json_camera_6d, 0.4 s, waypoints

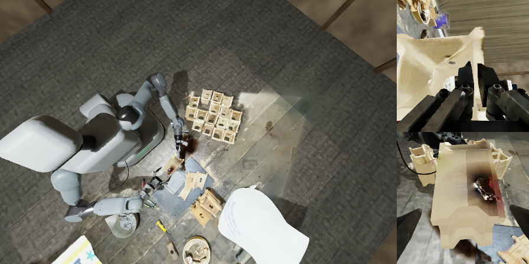R -244 304 1054, 59 -61 53, 78 61 -16, 101. L -158 214 1058, 2 98 -18, -7 -18 -98, 7. Camera 1449, 0 -17 -98
{"right": {"position": [-0.244, 0.304, 1.054], "rotation": [0.225, -0.502, -0.835, 0.775, 0.612, -0.159], "gripper": 0.101}, "left": {"position": [-0.158, 0.214, 1.058], "rotation": [0.998, -0.034, -0.061, -0.066, -0.177, -0.982], "gripper": 0.007}}

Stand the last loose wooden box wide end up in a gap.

{"right": {"position": [-0.299, 0.377, 1.036], "rotation": [0.362, -0.436, -0.824, 0.608, 0.780, -0.146], "gripper": 0.101}, "left": {"position": [-0.144, 0.183, 1.061], "rotation": [0.993, -0.056, -0.104, -0.109, -0.089, -0.990], "gripper": 0.000}}
